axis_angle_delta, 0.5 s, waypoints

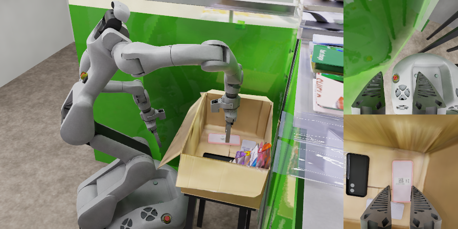R 495 -140 -13, 2 -1 -100, 36 93 0, 72. L 199 211 -258, 26 0 -97, 0 -100 0, 119. Base. Camera -104 -1378 1037, 20 80 -56, 97 -24 0

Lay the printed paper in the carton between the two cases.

right position: 1.0 -2.3 1.5; rotation: 0.02 0.01 -1.00 25.9; gripper: 2.4
left position: 0.0 0.0 -0.1; rotation: -0.08 -1.00 -0.02 0.8
base: -0.1 0.0 0.0
